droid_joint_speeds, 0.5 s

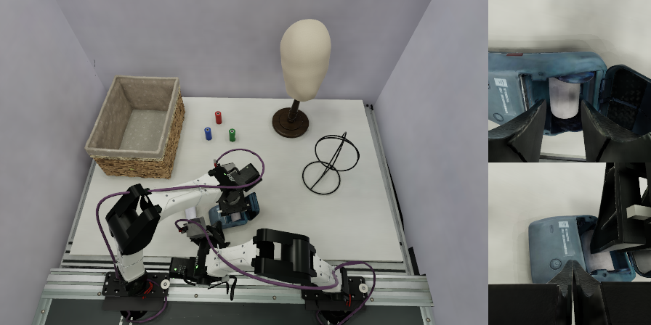R joints 86 124 76 -35 79 56, 184 60 57, 98 -3 -20, 6 -89 45, 0. L joints -53 108 79 -51 -14 -66, 232 10 53, 30 1 -95, 24 -97 6, 34. Camera -134 -28 991, 51 1 -86, 2 -100 0

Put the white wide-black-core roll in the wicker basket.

[0.00, 0.00, 0.01, -0.01, 0.00, 0.00, 1.00, -0.01, 0.01, -0.02, 0.02, 0.00, -0.01, 0.66]
